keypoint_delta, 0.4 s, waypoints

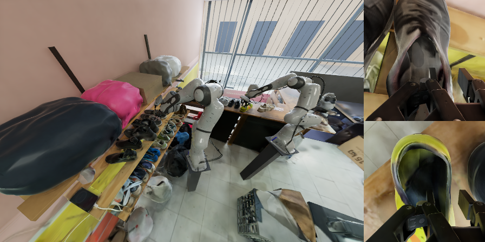R 923 905 1285, 0 100 0, -50 0 87, 40. L -246 706 924, -51 79 34, 22 -26 94, 36. Camera 968, 0 69 73, 100 0 0

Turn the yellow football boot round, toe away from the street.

R500500500480500535520500465 L503501497492509465508490532
